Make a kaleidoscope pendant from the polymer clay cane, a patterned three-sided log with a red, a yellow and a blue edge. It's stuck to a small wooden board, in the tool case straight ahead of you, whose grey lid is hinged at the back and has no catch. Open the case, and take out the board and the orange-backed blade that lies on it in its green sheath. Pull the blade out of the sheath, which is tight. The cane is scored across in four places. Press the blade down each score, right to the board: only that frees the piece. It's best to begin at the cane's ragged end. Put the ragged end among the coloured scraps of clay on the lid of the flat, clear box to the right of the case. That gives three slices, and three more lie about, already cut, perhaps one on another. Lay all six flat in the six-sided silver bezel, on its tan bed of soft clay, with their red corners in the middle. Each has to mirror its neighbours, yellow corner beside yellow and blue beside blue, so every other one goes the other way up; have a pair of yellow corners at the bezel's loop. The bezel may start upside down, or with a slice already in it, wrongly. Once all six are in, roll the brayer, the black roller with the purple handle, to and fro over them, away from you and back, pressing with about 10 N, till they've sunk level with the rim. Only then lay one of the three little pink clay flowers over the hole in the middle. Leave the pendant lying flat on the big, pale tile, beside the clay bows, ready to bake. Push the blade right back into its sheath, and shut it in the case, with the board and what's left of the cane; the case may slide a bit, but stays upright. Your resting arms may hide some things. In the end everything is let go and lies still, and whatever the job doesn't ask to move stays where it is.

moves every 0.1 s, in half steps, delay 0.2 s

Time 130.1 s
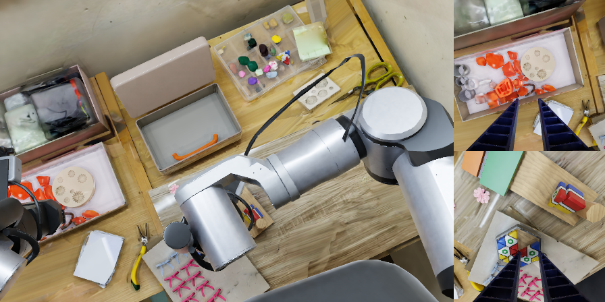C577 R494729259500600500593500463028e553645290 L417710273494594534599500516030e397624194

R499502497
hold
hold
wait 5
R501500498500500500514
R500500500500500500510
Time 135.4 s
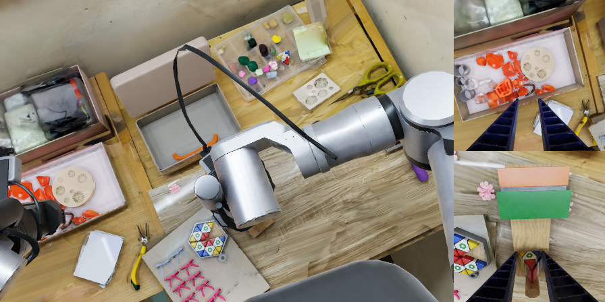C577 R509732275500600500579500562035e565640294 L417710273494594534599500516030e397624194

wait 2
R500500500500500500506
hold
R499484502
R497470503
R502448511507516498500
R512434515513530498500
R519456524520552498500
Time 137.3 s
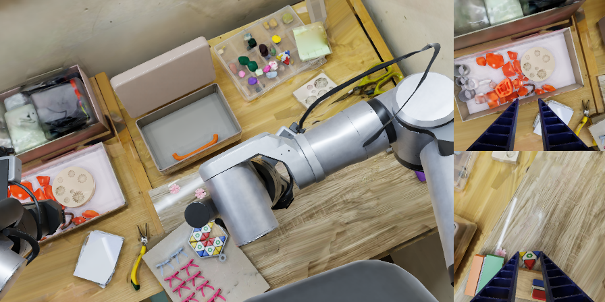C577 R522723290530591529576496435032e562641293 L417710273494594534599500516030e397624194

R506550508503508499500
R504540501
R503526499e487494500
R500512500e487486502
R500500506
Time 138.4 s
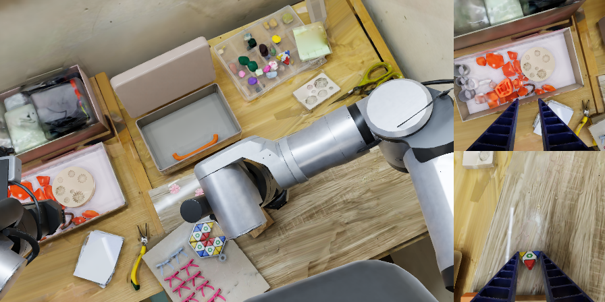C577 R524734293536588529562500422034e556641292 L417710273494594534599500516030e397624194

hold
hold
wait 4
R500490500497492501500
R498478499494484500500
R497480501485456501500
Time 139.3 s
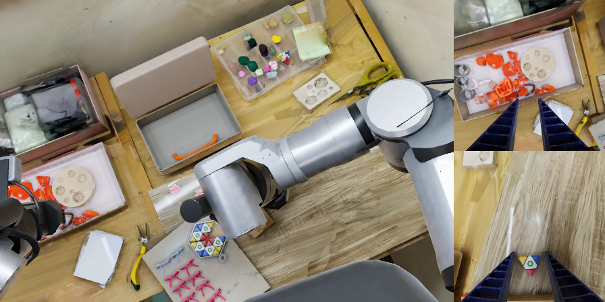C577 R524734293536589529563500423046e557640292 L417710273494594534599500516030e397624194

R494486500477430505500
R499490497473422503500
R497492497472418503500
R497494497472418503500
R498494499472418503500
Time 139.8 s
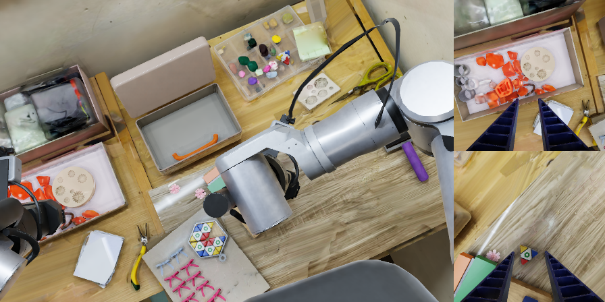C577 R522731292518595526595490469046e565633295 L417710273494594534599500516030e397624194

R498496499473426503500
R497496501477436505500
R499496502482446504500
R499496504485456501500
R499498504489466500500e507508498
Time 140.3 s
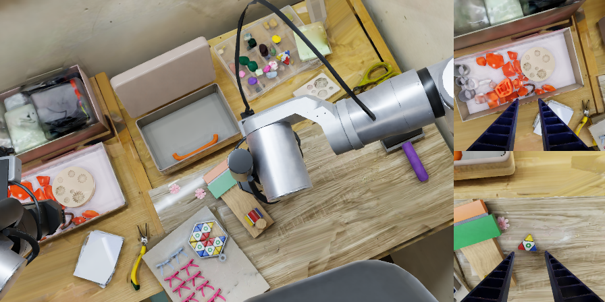C577 R521730290502600508591495542046e573627297 L417710273494594534599500516030e397624194

R496498505493476502500e507510498
R502500501496490501500
R502500505
R503500503
hold
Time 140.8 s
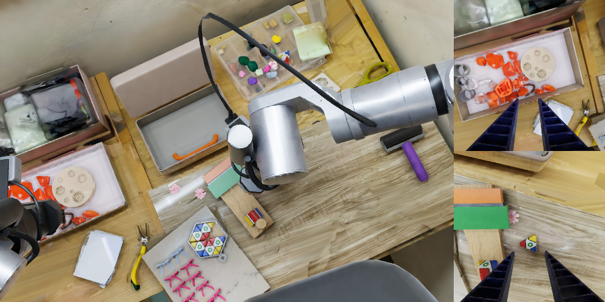C577 R520729290500600500578500563046e575628297 L417710273494594534599500516030e397624194

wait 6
R499510497500496500500
R497516497500494500500
R496518494498492499500
R496514494500494500500
R498508495
R498508495
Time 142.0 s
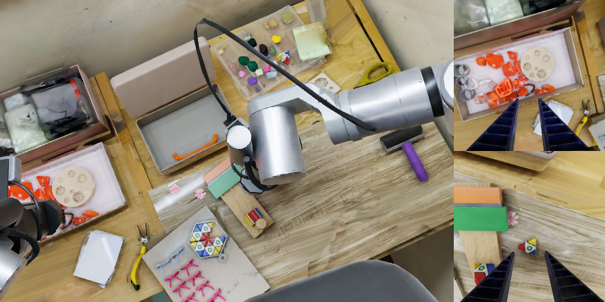C577 R521732290501600500576499565046e574629296 L417710273494594534599500516030e397624194

R495512496
R497514497498498499500
R499512497
R499506497
R497502497
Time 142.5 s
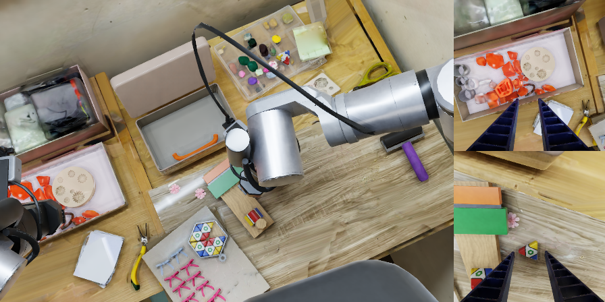C577 R520734290501600500575499566046e573630296 L417710273494594534599500516030e397624194

R497500497
R497500497
R497500497
R497500497
R497500497
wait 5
R500500500502500501476
R500500500502500501476
R502500501500498500487
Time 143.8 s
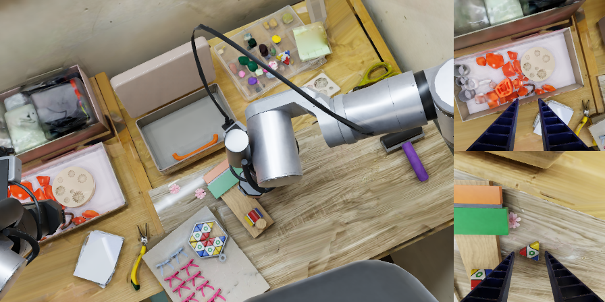C577 R520735290501600500575500566041e573631296 L417710273494594534599500516030e397624194

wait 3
R501500503500502500506
hold
R501478503
R501456503
R489428494
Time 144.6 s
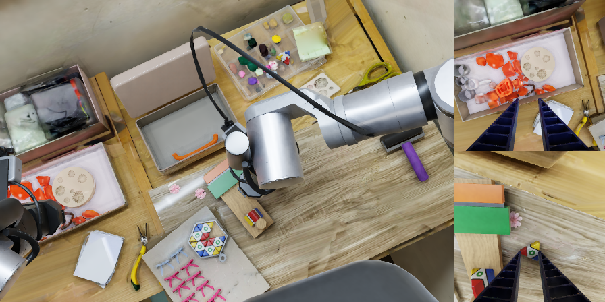C577 R520734289501600500575500566027e573630296 L417710273494594534599500516030e397624194

R482414485
R454442461501500503500
R434478439501504503500
R427496424
R427498430500502500500
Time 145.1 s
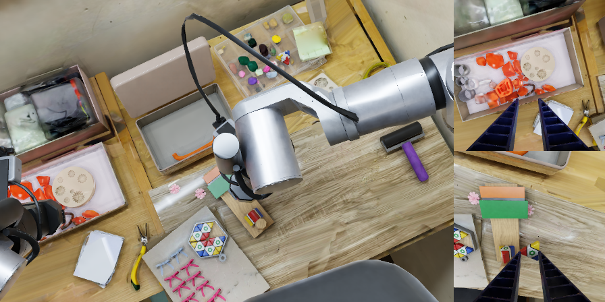C577 R514719283500600500577500564027e569623297 L417710273494594534599500516030e397624194

R427500435e419532483
R427502435500504500500e421534477
R451524453
R472544476
R493542491
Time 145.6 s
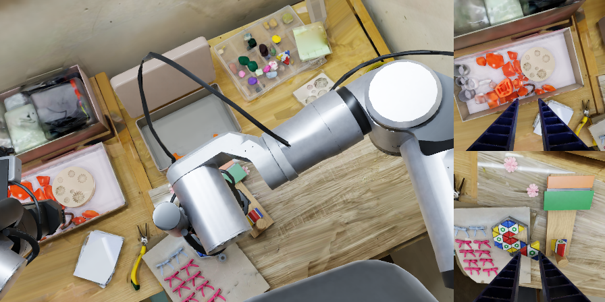C577 R496720265500600500578500562027e550629293 L417710273494594534599500516030e397624194

R498532495
R499516502
R500506500
hold
hold
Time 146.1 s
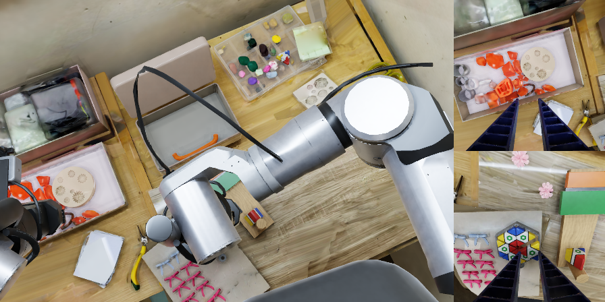C577 R493727263500600500579500562027e546634291 L417710273494594534599500516030e397624194

hold
R499506497
R499510496
R501510496
R500508500
R500506500
hold
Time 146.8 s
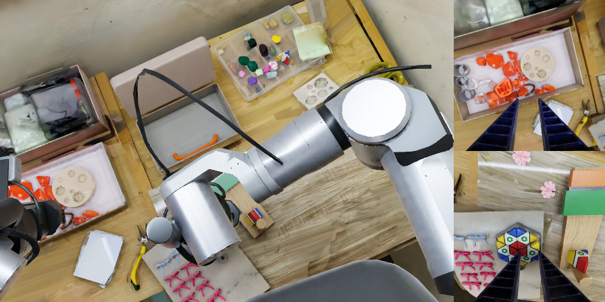C577 R493729263500600500578500562027e546635291 L417710273494594534599500516030e397624194

hold
hold
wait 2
R500500500500500500514
R500500500500500500511
R500500500500500500505
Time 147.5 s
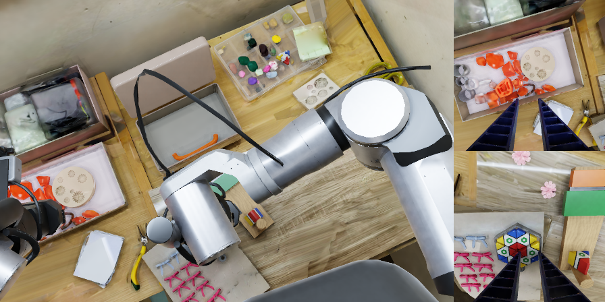C577 R493729263500600500578500562030e546635291 L417710273494594534599500516030e397624194

hold
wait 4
R500482500
R500464500
R520446509
R544438513
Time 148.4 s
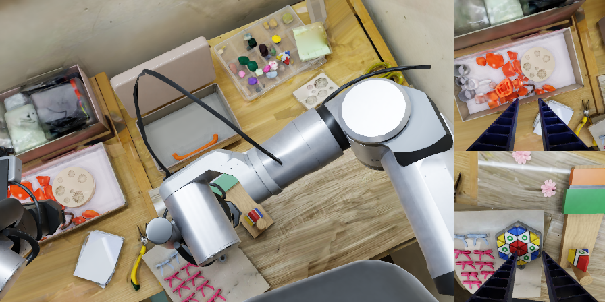C577 R493727262500600499578500562038e547634291 L417710273494594534599500516030e397624194

R560460517502500501505
R559486514502498501505
R554498510
R536498506
R528500505
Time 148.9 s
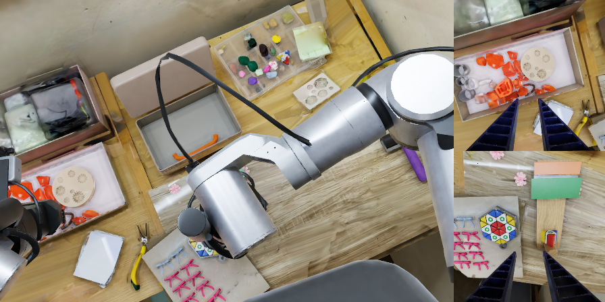C577 R505718266500600500579500562042e557627295 L417710273494594534599500516030e397624194

R527500507e531506502
R527500507e531506502
R520498503
R516498503
R513498505
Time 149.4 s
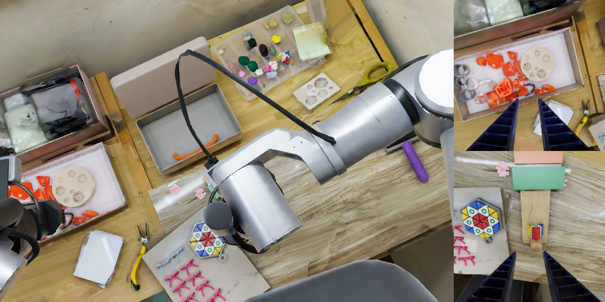C577 R512718267500600500578500562042e565628296 L417710273494594534599500516030e397624194

R509504503
R508510503500502500500
R508512501
R506508502
hold
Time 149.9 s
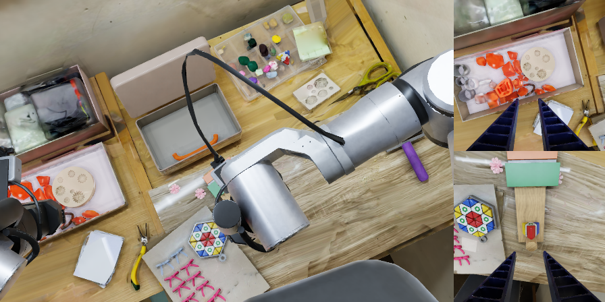C577 R514719268500600500579500562042e567628297 L417710273494594534599500516030e397624194

hold
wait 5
R503514499
R506528496
R505532493
R500526494498498499500
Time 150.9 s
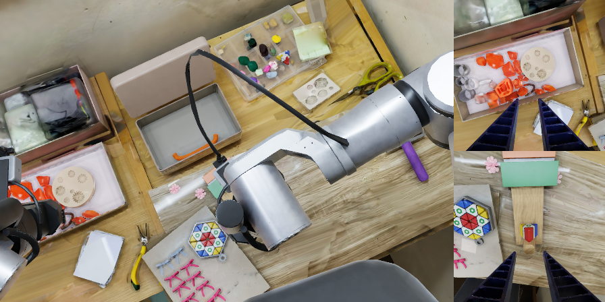C577 R515722268500600501579500561042e568629296 L417710273494594534599500516030e397624194

R499522497
R501518498
R501514498
R499510497
R497510497
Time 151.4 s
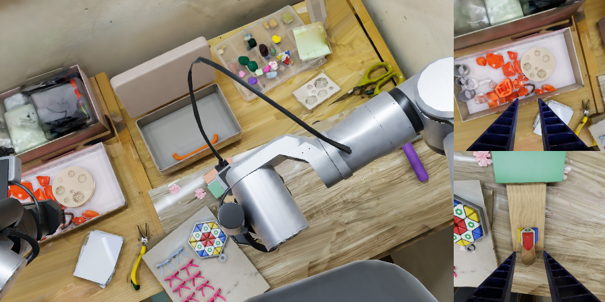C577 R516728268500600500579500562042e568633296 L417710273494594534599500516030e397624194

R497510497
R499512497
R499510497
R499504497
hold
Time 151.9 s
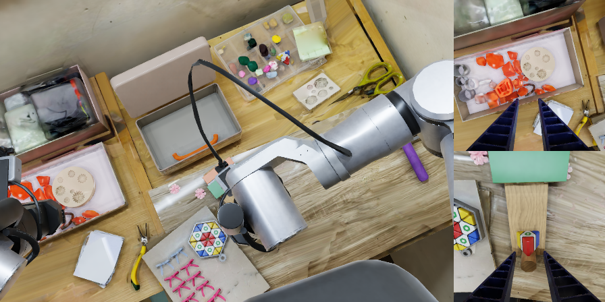C577 R516731268500600500579500562042e567634295 L417710273494594534599500516030e397624194

hold
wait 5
R501500498500500500483
R501500498500500500483
R500500500500500500491
hold
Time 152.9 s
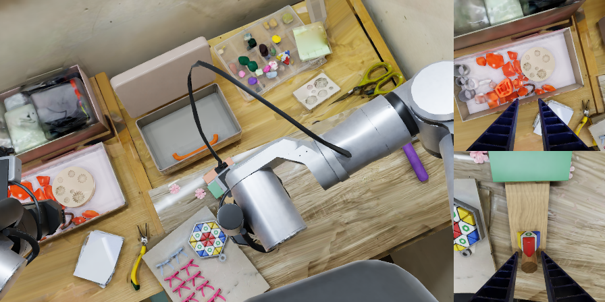C577 R516731268500600500579500562031e567635295 L417710273494594534599500516030e397624194

hold
hold
R500500500500500500482
R500500500500500500482
R500500500500500500490
R500500500500500500490
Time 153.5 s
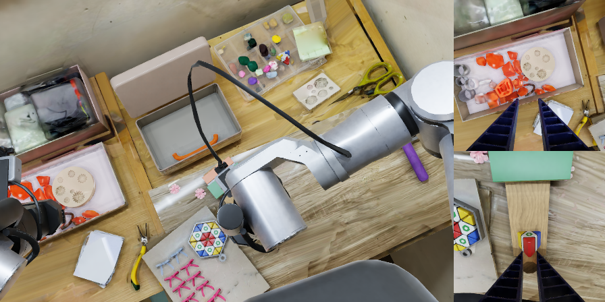C577 R516731268500600500579500562019e567635295 L417710273494594534599500516030e397624194

R500500500500500500490
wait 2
R501482498
R501466498
R498450512502478501490
R498444523502458501490
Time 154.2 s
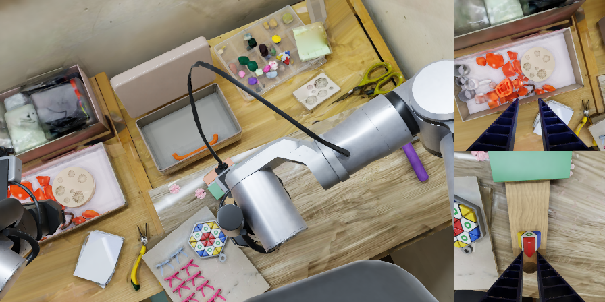C577 R516729267501600499578500562019e567633296 L417710273494594534599500516030e397624194

R495450534502444501490
R494458540502436501490
R487464557502436501490
R480468569502436501490
R471480583502448501490e496492501
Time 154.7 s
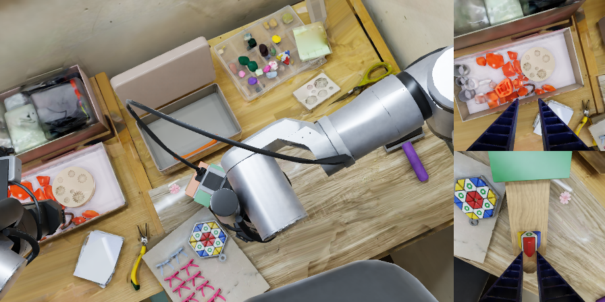C577 R515717273501600499540500592019e567624297 L417710273494594534599500516030e397624194

R466490592502460501490e490506499
R462496593500466500490
R462498593500468500490
R461498594502468501490
R461496594502468501490
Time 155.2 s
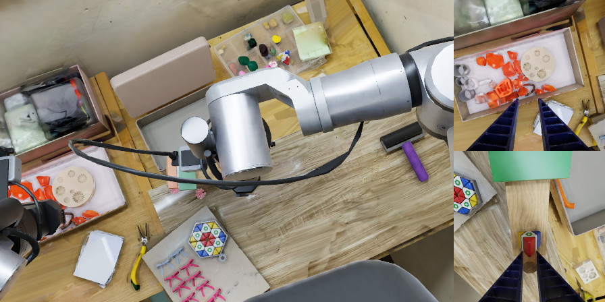C577 R507714295501600500494500600019e563622297 L417710273494594534599500516030e397624194

R462496593500470500490
R462496593500470500490
R467500582502474501490
R474504569502480501490
R486512540500490500490
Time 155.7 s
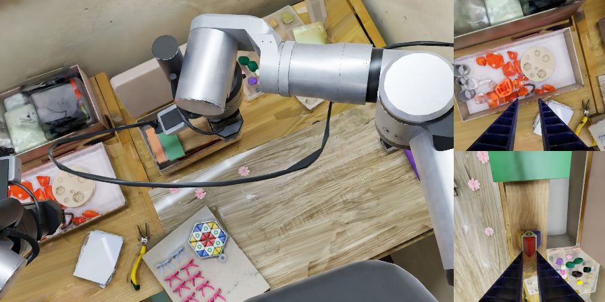C577 R497714318501600500461500592019e552625294 L417710273494594534599500516030e397624194

R495518513
R499514502
R500504500
hold
hold
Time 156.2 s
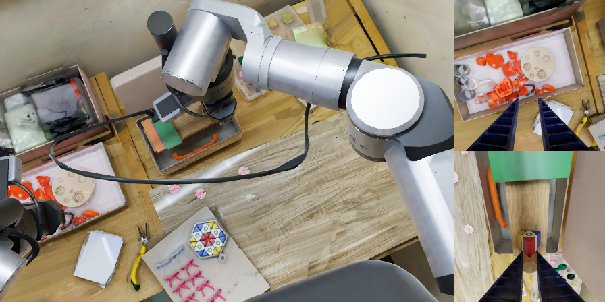C577 R494717325501600500455500589019e544628291 L417710273494594534599500516030e397624194

hold
R501512504
R501526504
R502538501
R502538501
R502534501
R502520501
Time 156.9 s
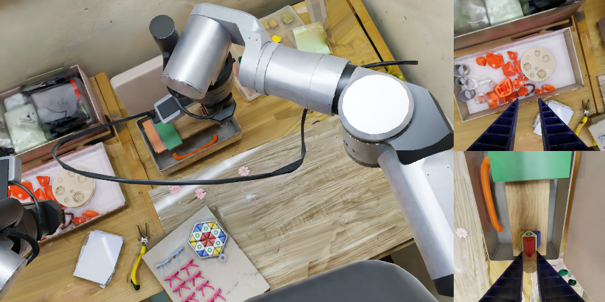C577 R494723326500600500455500589019e543631290 L417710273494594534599500516030e397624194

R503516499
R502516501
R503518499
R502514501
R502514501
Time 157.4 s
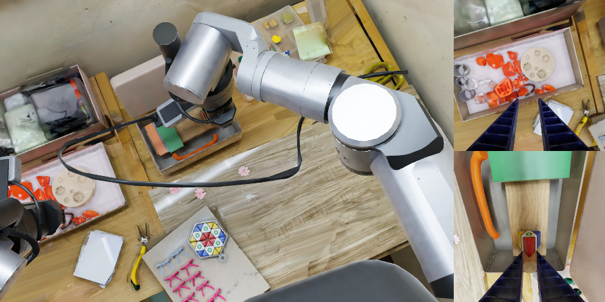C577 R494728326500600500455500589019e541634289 L417710273494594534599500516030e397624194

R502514501
R500514500
R500510500
R502506501
hold
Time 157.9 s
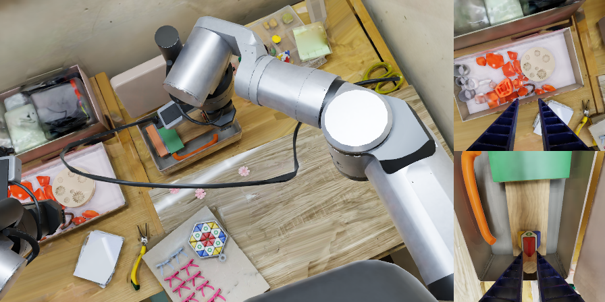C577 R494731326500600500455500589019e540636288 L417710273494594534599500516030e397624194

hold
hold
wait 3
R501500498500502500514
R501500498500502500506
hold
